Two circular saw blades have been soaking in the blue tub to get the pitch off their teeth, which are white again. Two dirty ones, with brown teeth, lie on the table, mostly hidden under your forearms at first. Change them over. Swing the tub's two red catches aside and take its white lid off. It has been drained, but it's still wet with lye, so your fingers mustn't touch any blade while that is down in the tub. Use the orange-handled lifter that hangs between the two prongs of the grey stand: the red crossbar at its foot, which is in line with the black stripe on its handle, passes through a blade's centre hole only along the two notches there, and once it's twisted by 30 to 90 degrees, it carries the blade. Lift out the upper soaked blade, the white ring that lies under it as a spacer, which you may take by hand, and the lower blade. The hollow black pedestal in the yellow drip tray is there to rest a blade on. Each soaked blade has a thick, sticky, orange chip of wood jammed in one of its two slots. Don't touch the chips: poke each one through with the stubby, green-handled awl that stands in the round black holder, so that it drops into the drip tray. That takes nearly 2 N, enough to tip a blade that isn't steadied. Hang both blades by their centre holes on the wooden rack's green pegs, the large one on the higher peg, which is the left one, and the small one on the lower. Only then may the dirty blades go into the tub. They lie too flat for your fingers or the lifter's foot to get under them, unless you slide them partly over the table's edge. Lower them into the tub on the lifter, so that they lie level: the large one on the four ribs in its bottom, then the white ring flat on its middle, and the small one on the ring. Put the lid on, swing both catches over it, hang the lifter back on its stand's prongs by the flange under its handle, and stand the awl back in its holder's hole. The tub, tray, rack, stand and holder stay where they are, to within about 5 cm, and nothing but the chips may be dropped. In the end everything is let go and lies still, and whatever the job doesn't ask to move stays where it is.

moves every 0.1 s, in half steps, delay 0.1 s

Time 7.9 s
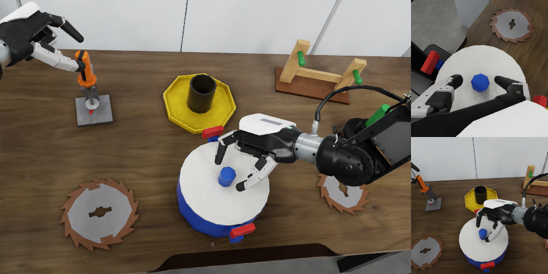C557 R534648323450577460439502580051e609566324 L459626371579558520480493598052e434611272

R499532504
R502536498
R501524496
R501512496
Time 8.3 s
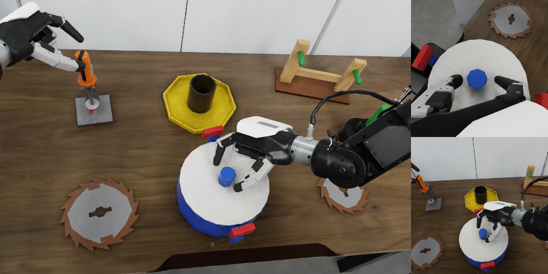C557 R534653324450577461440502580051e608570325 L459626371579558521480493598052e434611272

hold
hold
hold
R498500500502498500460
R500500500500498500460
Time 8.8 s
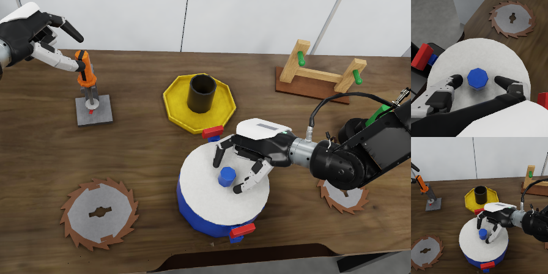C557 R534653324450577461440502580041e608572325 L459626371579558521480493598052e434611272

R500500500500500500473
R500500500500500500473
R500500500500500500473
hold
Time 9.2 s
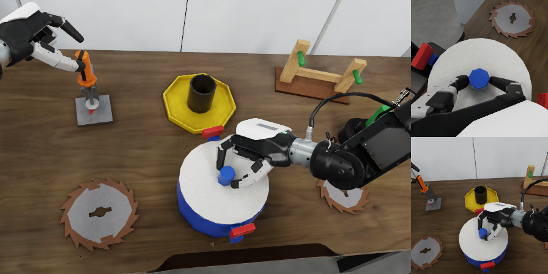C557 R534653324450577461440501580031e608571325 L459626371579558521480493598052e434611272

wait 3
R500488500
R500478500
R500456498
R498436500
R504432503
R508438503504502503490
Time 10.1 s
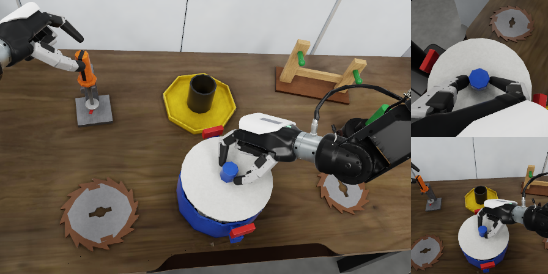C557 R534648324451577460440503580031e609566324 L459626371579558521480493598052e434611272

R548458504502510502490
R582472507500514500490
R619494512500522500490
R637506515500526500490
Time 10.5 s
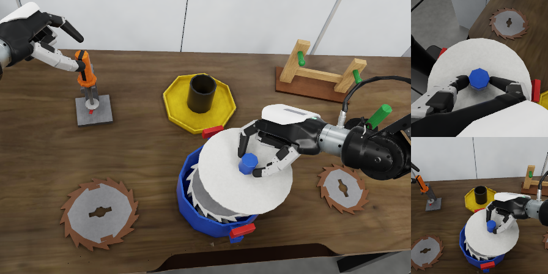C557 R544640325448577464445501583031e620559318 L459626371579558521480493598052e434611272

R645516514498528500490e649528440
R648524512496530499490e654538424
R648524512498530502490
R646524512498530502490
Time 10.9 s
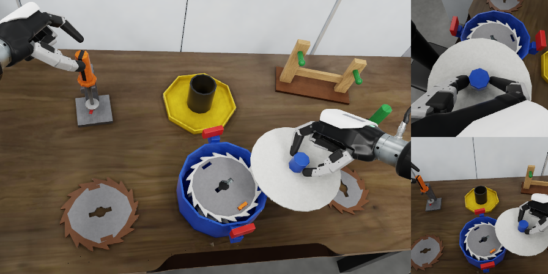C557 R571643328443578474459501591031e645562307 L459626371579558521480493598052e434611272

R646526512498530502490
R647522518500530500490e605536383
R647524516498528500490e593540379
R651522518500532502490
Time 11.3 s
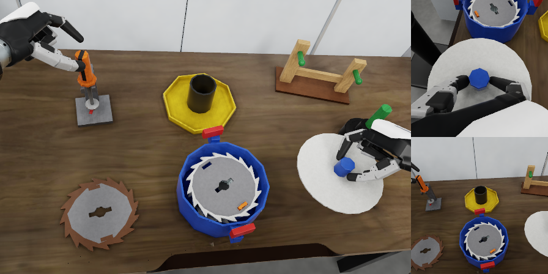C557 R597647330439577482475502597031e664567289 L459626371579558521480493598052e434611272

R651524516502530500490
R647524514500528500490
R645526514500528500490e526518441
R643528515500526498490e521522452
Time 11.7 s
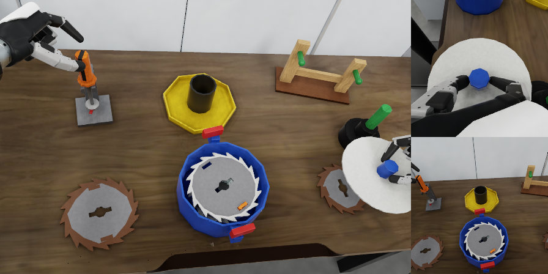C557 R625651333436576494493502600031e673571274 L459626371579558521480493598052e434611272

R638532513500526498490
R628538507498524498490
R602546506498520500490
R578552505498514498490
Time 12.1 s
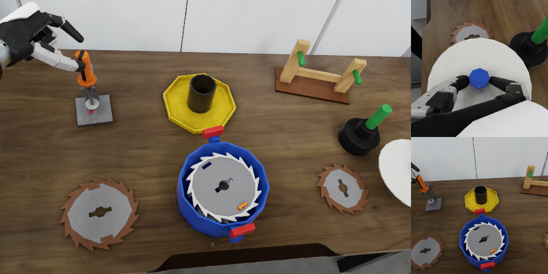C557 R650657336436577505509501600031e676575269 L459626371579558521480493598052e434611272

R536562501e500550518
R510568499e500560514
R498556498
R499544494
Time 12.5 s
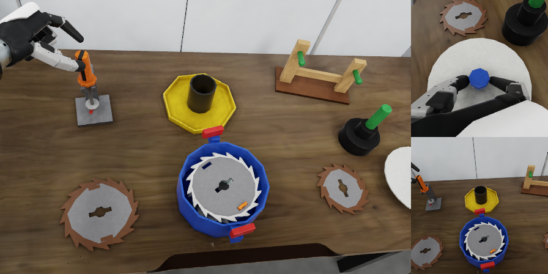C557 R657668337437578507514502599031e676582272 L459626371579558521480493598052e434611272

R499522496
R500506502
hold
hold
